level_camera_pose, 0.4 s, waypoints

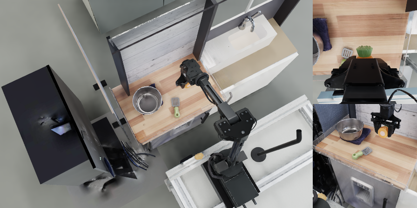R 114 1046 392, 2 100 0, 90 -2 44, 34. Camera 1152, 0 96 28, 100 0 0
R528762348502600500590498544034

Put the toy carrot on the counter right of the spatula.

R541771353501600500591499542023
